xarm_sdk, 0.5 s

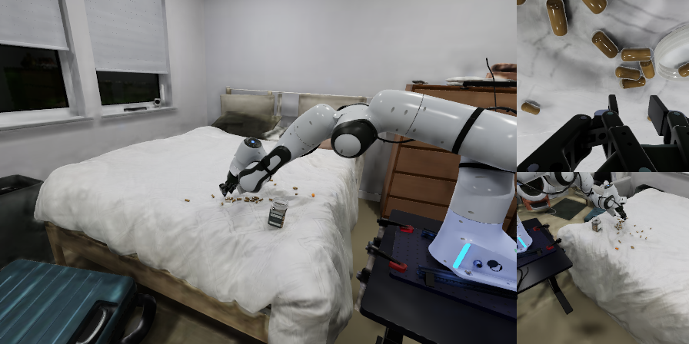R 872 -70 45, 52 -21 -83, 24 97 -9, 35. Camera 172 800 564, 49 -80 -35, -84 -53 4
arm.set_servo_cartesian([872.4, -69.6, 45.4, -174.0, 33.3, 169.2])
arm.set_gripper_position(344)

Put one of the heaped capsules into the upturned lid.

arm.set_servo_cartesian([872.3, -70.0, 27.2, -174.0, 33.4, 169.2])
arm.set_gripper_position(343)
